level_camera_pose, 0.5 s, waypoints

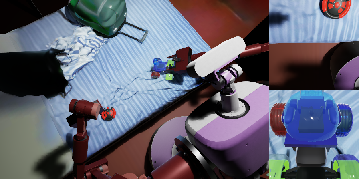R 238 1123 529, -70 70 12, 16 0 99, 92. L -229 935 125, -1 100 -2, 84 1 54, 92. Camera 1246, 0 96 29, 100 0 0
R559781382430570512516500599092 L443734281499600498584501554092

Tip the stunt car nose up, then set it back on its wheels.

R552794383428568511515500599092
